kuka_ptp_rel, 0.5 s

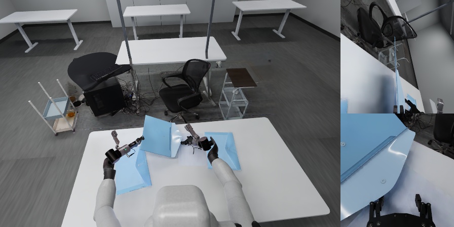R joints 56 13 -47 -31 30 24 24, 707 -130 37, 64 42 -64, 54 -84 0, 66. L joints -43 27 23 -49 -92 47 -10, 670 197 143, 68 -67 -29, -5 -43 90, 5. Camera -85 33 1161, 70 -4 -71, -8 -100 -2

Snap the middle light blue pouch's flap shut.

R: PTP_REL {A1 -1.76, A2 -5.33, A3 5.02, A4 -7.87, A5 2.95, A6 7.01, A7 -16.80}
R: GRIP(67.1)
L: PTP_REL {A1 -0.85, A2 -1.23, A3 3.09, A4 6.44, A5 3.96, A6 -2.57, A7 -7.29}
L: GRIP(0.0)
